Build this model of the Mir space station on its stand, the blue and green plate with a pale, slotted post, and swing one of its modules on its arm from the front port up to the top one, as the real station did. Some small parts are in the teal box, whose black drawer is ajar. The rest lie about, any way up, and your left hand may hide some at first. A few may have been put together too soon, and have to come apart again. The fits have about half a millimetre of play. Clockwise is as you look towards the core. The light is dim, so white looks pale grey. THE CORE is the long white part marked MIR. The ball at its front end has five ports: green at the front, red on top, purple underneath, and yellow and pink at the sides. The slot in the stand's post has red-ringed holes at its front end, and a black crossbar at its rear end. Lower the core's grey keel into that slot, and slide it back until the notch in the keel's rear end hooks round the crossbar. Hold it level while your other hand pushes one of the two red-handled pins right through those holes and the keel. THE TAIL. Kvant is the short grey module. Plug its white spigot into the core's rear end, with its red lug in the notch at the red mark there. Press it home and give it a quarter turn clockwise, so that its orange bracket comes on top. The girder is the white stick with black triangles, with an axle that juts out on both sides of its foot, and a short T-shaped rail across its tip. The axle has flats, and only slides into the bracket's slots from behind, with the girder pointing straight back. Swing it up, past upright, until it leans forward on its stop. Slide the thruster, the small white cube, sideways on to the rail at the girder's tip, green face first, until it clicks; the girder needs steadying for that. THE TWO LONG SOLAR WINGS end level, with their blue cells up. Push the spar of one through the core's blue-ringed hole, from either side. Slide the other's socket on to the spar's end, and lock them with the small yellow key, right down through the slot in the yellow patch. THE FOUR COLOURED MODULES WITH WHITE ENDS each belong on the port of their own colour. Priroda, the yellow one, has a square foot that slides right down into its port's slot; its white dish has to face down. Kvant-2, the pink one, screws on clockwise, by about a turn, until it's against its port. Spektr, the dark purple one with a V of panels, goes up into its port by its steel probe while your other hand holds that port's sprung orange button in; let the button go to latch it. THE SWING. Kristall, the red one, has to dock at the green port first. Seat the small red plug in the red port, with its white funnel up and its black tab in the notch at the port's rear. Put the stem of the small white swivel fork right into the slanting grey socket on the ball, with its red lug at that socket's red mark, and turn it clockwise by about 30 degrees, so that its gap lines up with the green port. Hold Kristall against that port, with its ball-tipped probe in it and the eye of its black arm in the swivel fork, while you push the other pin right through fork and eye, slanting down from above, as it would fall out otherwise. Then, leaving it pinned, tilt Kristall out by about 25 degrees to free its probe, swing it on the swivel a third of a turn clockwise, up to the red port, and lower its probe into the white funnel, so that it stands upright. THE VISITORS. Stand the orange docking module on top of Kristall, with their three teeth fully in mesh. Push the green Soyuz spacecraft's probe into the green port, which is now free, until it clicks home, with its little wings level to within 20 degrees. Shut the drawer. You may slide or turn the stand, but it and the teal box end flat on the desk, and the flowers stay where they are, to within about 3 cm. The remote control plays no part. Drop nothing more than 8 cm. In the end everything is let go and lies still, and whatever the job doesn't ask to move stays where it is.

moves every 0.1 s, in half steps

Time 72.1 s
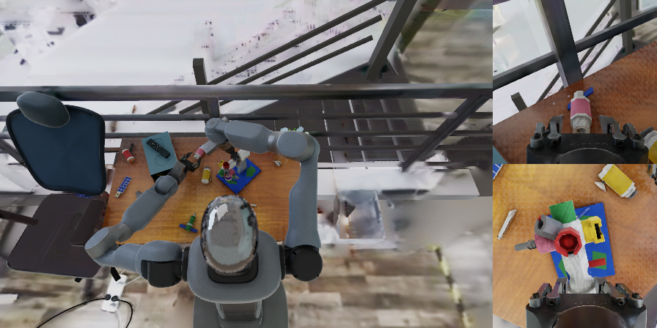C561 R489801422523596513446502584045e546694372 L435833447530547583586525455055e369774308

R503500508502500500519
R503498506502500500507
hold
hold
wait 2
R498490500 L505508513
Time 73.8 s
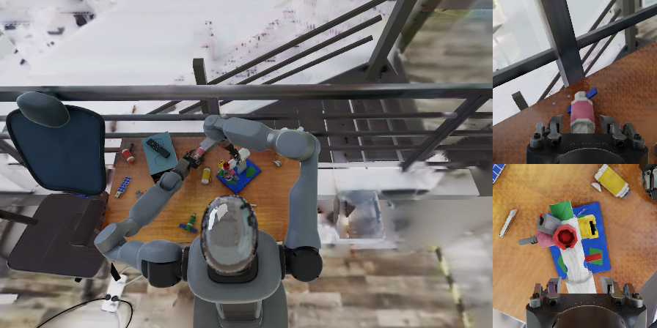C561 R489794422523596514446500584058e545689370 L437838454528548583586525456055e374778314

R496490498 L507502507
R496496498 L504500504502502498460
Re493492495 L504500502502502498460
Re493492495 L502502500500500500460
L504502498500500502467
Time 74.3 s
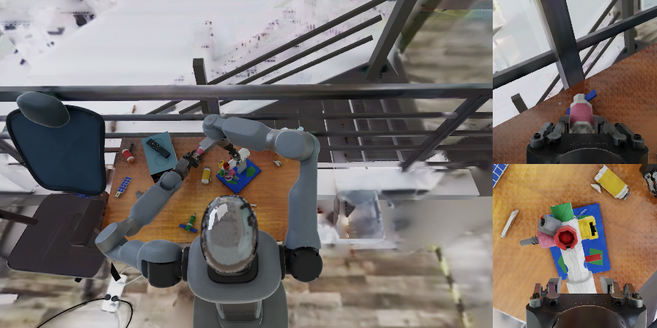C561 R488793422523596514446501584058e544687369 L438838455529547583586525456034e374779314

L504502498500500500466
L504504498500500500466
L504502498
L504502498
L504502498
L504502498
L504502498
L504502498
L504502498
L502502498
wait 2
R496454498497512508490 L502474496
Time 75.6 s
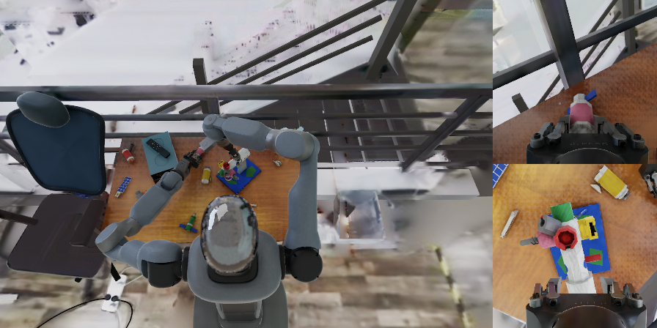C561 R488792421523597513447501585057e545686369 L438838455529547583586525456034e374778314

R493410495496526516490 L503448494
R493398505498526516493 L502436484508508501490
R494416499498522514500 L503440472516512502490
R494426497498520514500e505454470 L503460458514514502490
R498454500499512508500e495458473 L505476474508508501490
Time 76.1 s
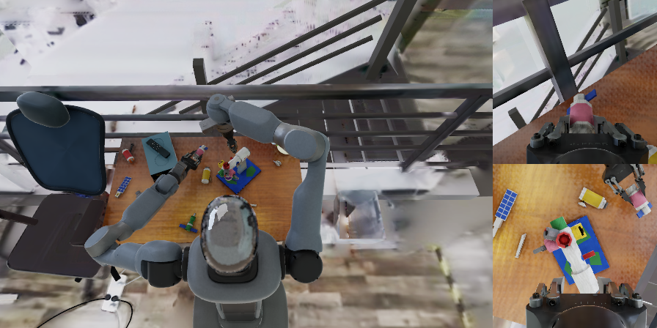C561 R486771420512599506465498594049e549677363 L440827448535542584582529451034e368773308

R501452506501512506500 L503472472510510501490e485488472
R496442496497516510500 L507460457516514502490
R496422500496520514500 L504458446518516504490
R498454502499512510500e497466473 L506472468512510501490
R498456502499512510500e496462469 L505472470510510501490
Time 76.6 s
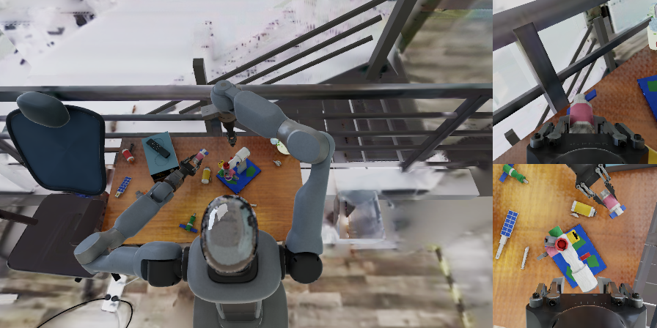C561 R485758420503600503477498597049e550670358 L442821438544534583576536446034e363767301

R500440498499516510500 L505462456516516502490
R498422500498518514500 L506456446518518504490
R498452500499512510500 L504476468510510503490
R503446494498516514500e510468469 L509464457514514502490
R506426485495522522500e521460454 L510446433522524503490
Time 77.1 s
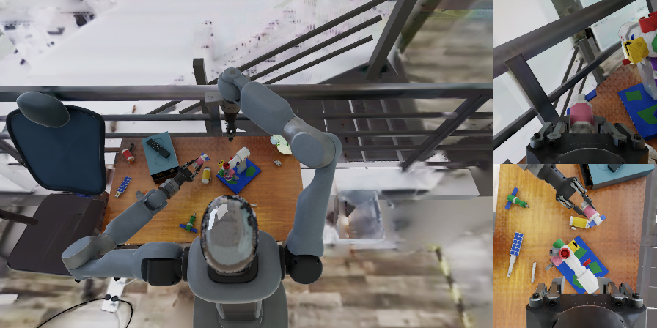C561 R483746418493600500490499599049e552664353 L444813428554525581568544441034e359759295

R535436480499524522500 L509448426519524506490
R553474464498520520500 L509454437517520506490e483450470
R554496450494514517500e585482447 L510456445516518504490e489458477
R548496449496512518500e576480436 L510460447516518504490
R558494450498514516500 L510458445518520504490
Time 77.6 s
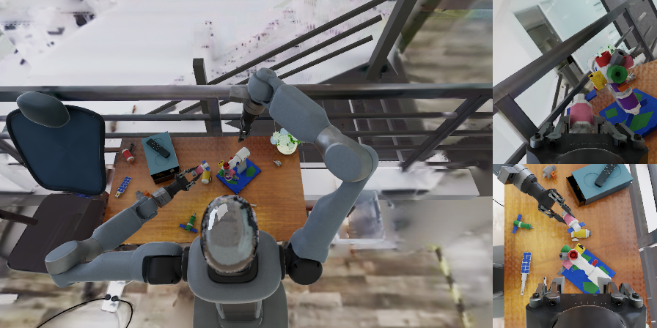C561 R496735410473596502509500600049e573658337 L448802409569515571552557437034e354744288

R556496452496514518500 L510460449516518504490
R550496449496514520500 L528462463514518504490
R552496450498516520500e572500422 L551462474515520506490
R550494451498514518500e558496420 L556460482516520504490
R552494454498512516500 L558458487516520504490
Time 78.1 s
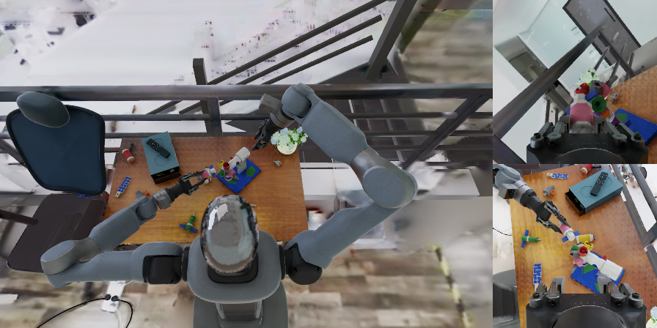C561 R509733399457590505522505597049e593660320 L458794400580510559539567437034e354742288

R551494456498512520500 L562458487515520506490
R550494453497512522500 L564456489515520506490
R546496453498512520500e552524417 L564458489516520504490
R546494453498512520500e540520412 L564458489516520504490e515552512
R549492455500512520500 L564458489513520506490e516554514
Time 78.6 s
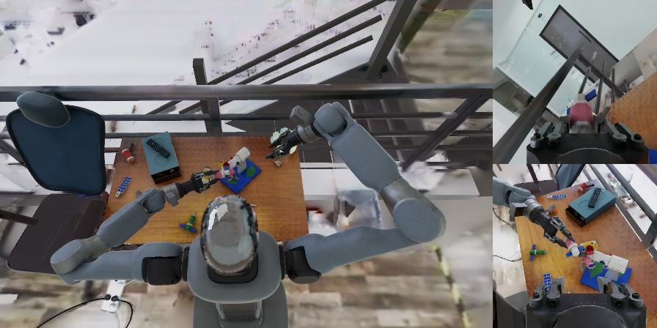C561 R522730389442581510532511594049e609669301 L474786396589509544523576439034e356752292

R547492457499512522500 L562458489513520506490
R546494455499512522500e545558421 L564458489515520506490
R544492455499510522500e536554418 L564458489515518506490
R546490455499510522500 L564460487513520506490
R543492457499510522500 L564460485513520508490
